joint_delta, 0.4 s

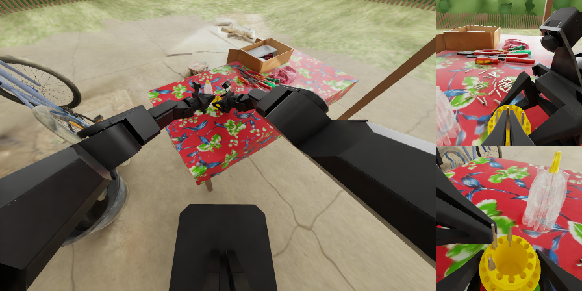R joints -63 -6 47 1 -12 46 -21, 763 39 34, 46 81 -35, 87 -50 0, 52. L joints 52 -18 -66 39 46 -31 21, 749 57 76, 61 -79 -6, -79 -61 0, 3. Torso joints 87. Base. Camera 217 26 488, 51 1 -86, 1 -100 0

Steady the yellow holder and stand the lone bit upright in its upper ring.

R500500500500500499500496 L500501498497498499500497
